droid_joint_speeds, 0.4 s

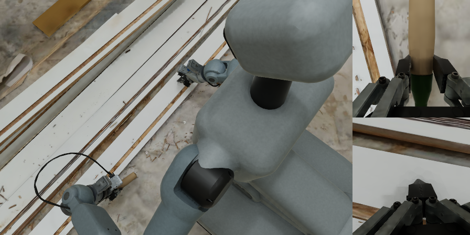R joints -73 63 2 87 28 -28 9, 392 -181 39, 55 16 -82, 29 -96 0, 0. L joints 74 -31 -12 -82 19 -18 63, 242 397 90, -8 -33 -94, -98 20 2, 26. Camera 4 286 1312, 20 -23 -95, -76 -65 0

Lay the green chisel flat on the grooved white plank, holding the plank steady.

[0.00, 0.00, 0.00, 0.00, 0.00, 0.00, 0.00, 1.00, -0.89, -0.43, 0.22, 0.71, 0.17, -0.04, 0.32, 1.00]
